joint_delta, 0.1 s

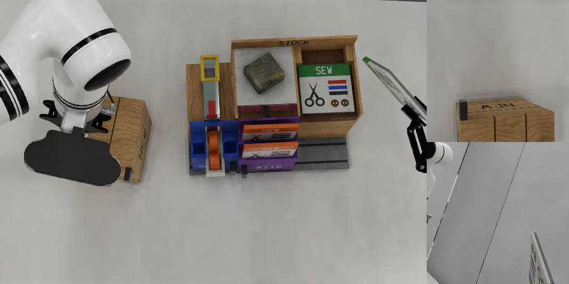R joints -6 76 -117 -85 2 -47 25, 395 -211 295, 73 68 1, 63 -68 36, 6. L joints -79 -83 149 63 -82 -85 136, 399 218 148, 5 27 -96, 11 95 28, 0. Camera 165 10 905, 28 1 -96, 5 -100 0

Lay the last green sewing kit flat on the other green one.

R522462442501591495701494
